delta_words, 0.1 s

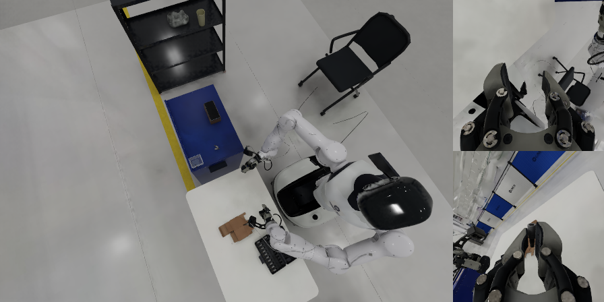R 120 1323 279, -77 0 -64, -42 75 51, 10. L 244 1339 33, -16 71 68, -2 -69 72, 42. Camera 1531, 0 95 30, 100 0 0

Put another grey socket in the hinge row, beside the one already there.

R right 31 down 14 near 31 tipnear 2 ccw 1 tipleft 7 close 10 L left 3 up 9 away 24 tipaway 6 ccw 6 tipright 3 open 1
